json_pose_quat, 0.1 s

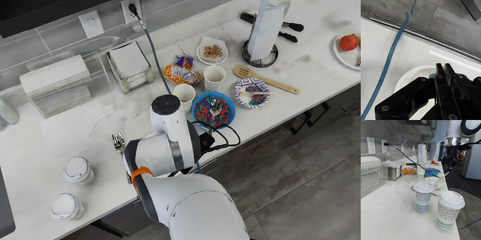R 480 105 139, -6 -6 -100, -75 66 0, 8. Camera 169 91 1052, 45 0 -89, -1 -100 0
{"arm": {"position": [0.480, 0.105, 0.139], "rotation": [0.040, 0.411, -0.911, 0.015], "gripper": 0.008}}

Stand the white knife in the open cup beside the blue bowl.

{"arm": {"position": [0.493, 0.108, 0.142], "rotation": [0.088, 0.404, -0.910, 0.038], "gripper": 0.000}}
